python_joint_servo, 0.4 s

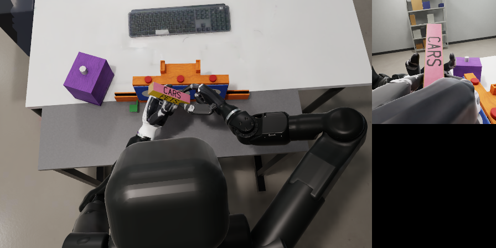R joints -85 -58 97 -34 92 -5 -46, 408 -11 283, 2 100 -10, 99 -4 -12, 27, tips -22 91 167, -23 138 175, -27 102 120, -46 104 116, -64 103 111. L joints -24 13 -38 -15 -59 -8 17, 411 19 303, 10 -58 81, 99 -3 -14, 52, tips -6 83 166, -6 151 177, 7 100 122, 26 105 118, 44 108 116. Camera 55 -34 1146, 31 1 -95, -2 -100 -2
right.servo_j([-1.491, -1.004, 1.701, -0.586, 1.613, -0.087, -0.805])
right.gripper.move(0.027)
right.move_thumb(-0.022, 0.091, 0.167)
right.move_index(-0.023, 0.138, 0.175)
right.move_middle(-0.027, 0.102, 0.120)
right.move_ring(-0.046, 0.104, 0.116)
right.move_little(-0.064, 0.103, 0.111)
left.servo_j([-0.425, 0.235, -0.658, -0.270, -1.037, -0.137, 0.294])
left.gripper.move(0.052)
left.move_thumb(-0.006, 0.083, 0.166)
left.move_index(-0.006, 0.151, 0.177)
left.move_middle(0.007, 0.100, 0.122)
left.move_ring(0.026, 0.105, 0.118)
left.move_little(0.044, 0.108, 0.116)

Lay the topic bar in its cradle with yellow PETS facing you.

right.servo_j([-1.534, -1.042, 1.698, -0.557, 1.652, -0.043, -0.731])
right.gripper.move(0.000)
left.servo_j([-0.364, 0.280, -0.651, -0.228, -1.046, -0.191, 0.201])
left.gripper.move(0.058)
left.move_index(-0.006, 0.150, 0.177)
